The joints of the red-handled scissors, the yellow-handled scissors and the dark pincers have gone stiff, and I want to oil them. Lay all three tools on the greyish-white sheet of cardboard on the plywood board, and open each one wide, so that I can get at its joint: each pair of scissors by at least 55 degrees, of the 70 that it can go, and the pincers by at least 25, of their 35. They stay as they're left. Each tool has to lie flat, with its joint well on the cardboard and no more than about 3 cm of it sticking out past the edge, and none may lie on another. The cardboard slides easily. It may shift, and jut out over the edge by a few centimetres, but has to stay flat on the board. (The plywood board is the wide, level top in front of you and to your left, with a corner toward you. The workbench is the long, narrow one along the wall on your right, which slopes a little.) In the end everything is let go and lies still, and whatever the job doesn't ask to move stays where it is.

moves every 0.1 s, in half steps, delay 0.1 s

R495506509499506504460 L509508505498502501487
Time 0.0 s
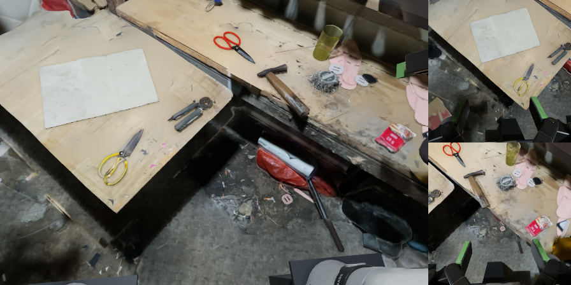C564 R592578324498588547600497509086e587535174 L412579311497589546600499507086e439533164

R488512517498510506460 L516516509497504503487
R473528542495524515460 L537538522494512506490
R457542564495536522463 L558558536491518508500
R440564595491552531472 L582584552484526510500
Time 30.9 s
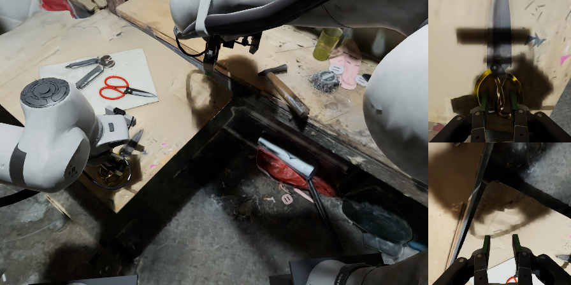C564 R507643378497600501479500402033e553526279 L441671310500600499591500458027e432511252

L502500501500500500474
L502500501500500500485
L502500501500500500492
L502500501500500500492
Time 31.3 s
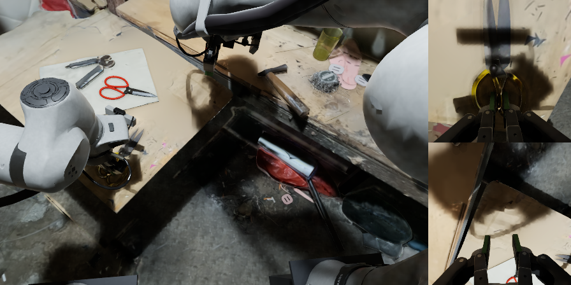C564 R507643378497600501479500402033e553526279 L441671310500600499591500458009e432511252

L500500500500500500492
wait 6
L500498500
L500494500
L500486500
L500476500
L500464500
L501456496
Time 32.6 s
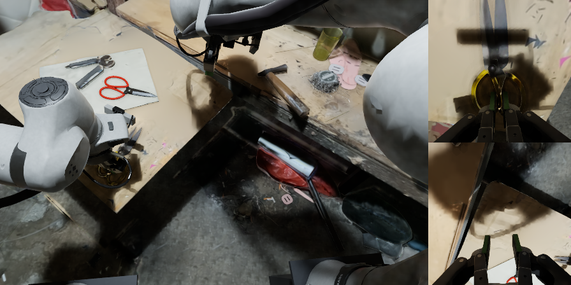C564 R507643378497600501479500402033e553526279 L441670311501600500592499460008e433510250

L499454496
L498454493
L498462493
L499470491
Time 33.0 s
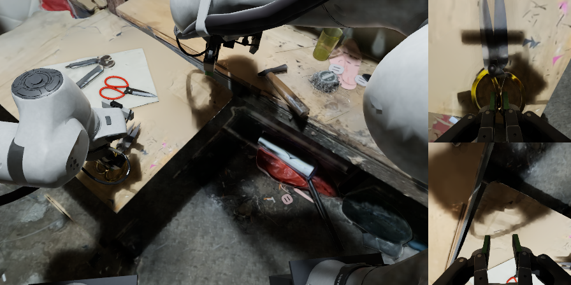C564 R507643378497600501479500402033e553526279 L441665311500600501592500460008e434509244

L500480492
L500488492
L502492492
L502494494
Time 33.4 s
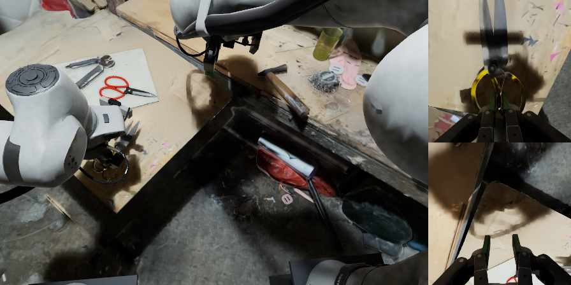C564 R507643378497600501479500402033e553526279 L441663311500600501592500460008e435508241

L502494494
L501494496
L500494500
L499496502
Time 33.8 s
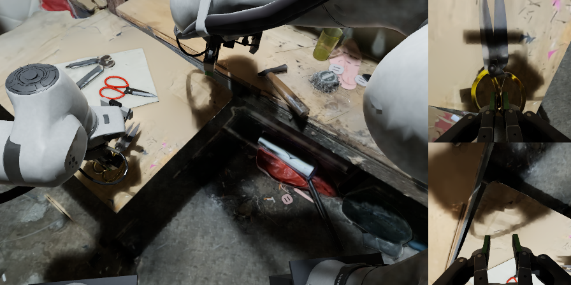C564 R507643378497600501479500402033e553526279 L441662310500600500591500459008e435508240

hold
hold
hold
hold
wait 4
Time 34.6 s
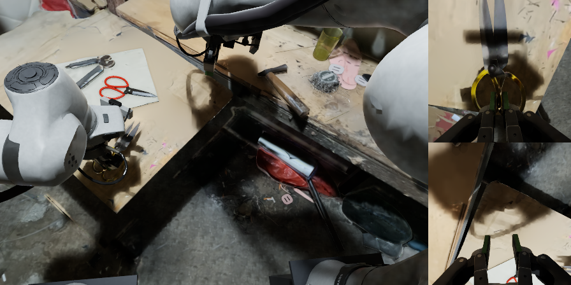C564 R507643378497600501479500402033e553526279 L441662310500600500591500458008e435508239

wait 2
L493502510500496500493
L483502520500492500493
L464500541500482500493
L446502561500474500493
L421502589498460499493
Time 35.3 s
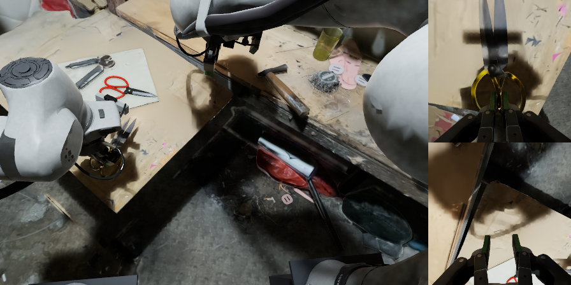C564 R507643378497600501479500402033e553526279 L437661314500600501593500463008e434508241

L400504609498450499493
L386508626498444501493
L379512635496440501493
L381514635496440501492
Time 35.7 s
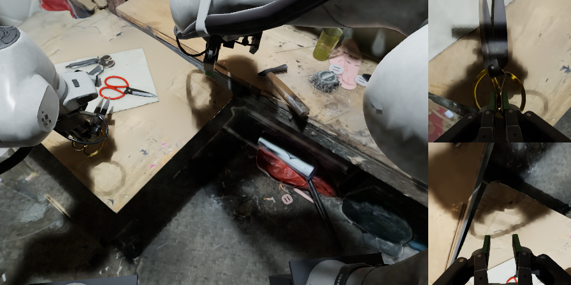C564 R507643378497600501479500402033e553526279 L424658328501600502599499484008e429510248

L383516638496440501493
L391524626496444501493
L399530618495448503493
L419548593495458503493
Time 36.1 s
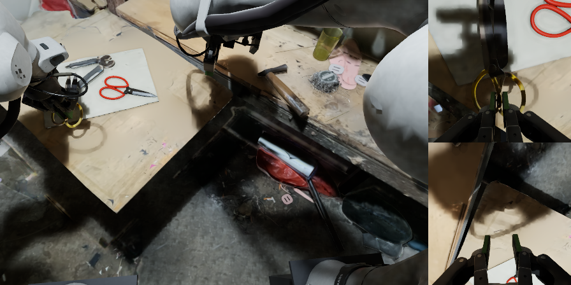C564 R507643378497600501479500402033e553526279 L405658348502600501599498516008e422516261

L437562575497468503493
L461568547497480503493
L477568527497486503493
L487554517499492504493
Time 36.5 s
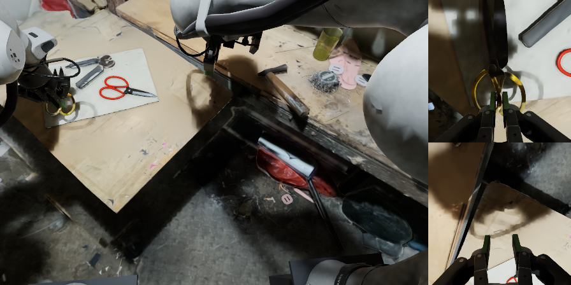C564 R507643378497600501479500402033e553526279 L399663356502600500596498526008e418521269

L490542514501494504493
L488528511502494507493
L488520511502496507493
L489514509502496507493
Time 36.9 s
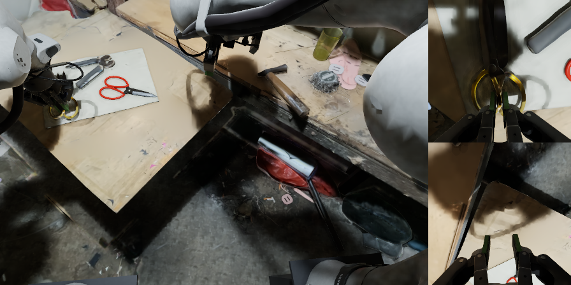C564 R507643378497600501479500402033e553526279 L399668357503600499596497528008e416524273

L489512509502496507493
L489514507502496507493
L489514507502496507492
L492514506501498504493
L496510505
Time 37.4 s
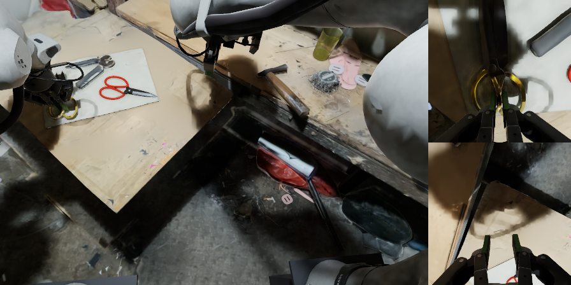C564 R507643378497600501479500402033e553526279 L398669357501600499596499529008e416525274

L499506504
hold
hold
hold
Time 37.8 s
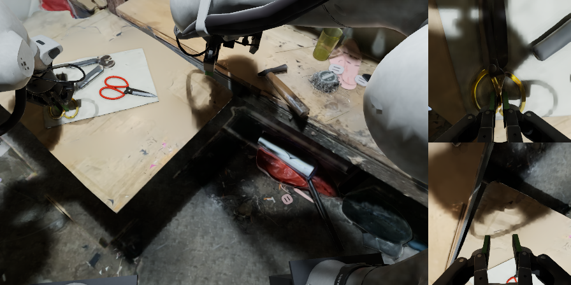C564 R507643378497600501479500402033e553526279 L397670358501600499596500529008e417526275

hold
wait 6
L498498501500498500535
L497500503500496500535
L496502507500492500534
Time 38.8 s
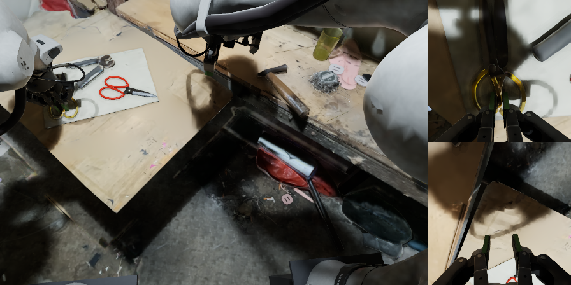C564 R507643378497600501479500402033e553526279 L397670358500600500596500530013e417526275

L495506511500488500529
L495510509500488500520
L497512510498490499510
L500514506498494499500
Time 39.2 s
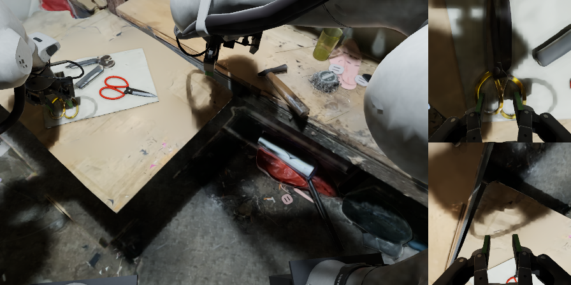C564 R507643378497600501479500402033e553526279 L396669359500600501594500534043e417526275

L503514505
L503512503
L504512501
L502510501
